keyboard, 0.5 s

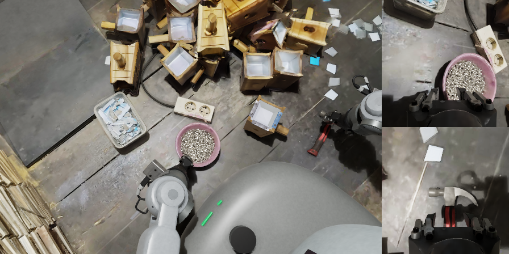R 485 968 227, 6 99 10, 87 0 -50, 55. L -24 930 104, 10 92 38, 64 -35 69, 35. Camera 1012, 0 97 23, 100 0 0

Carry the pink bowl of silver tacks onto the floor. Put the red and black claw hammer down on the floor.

R> d2 f22 w1 q1 L> d1 f30 w10 x1
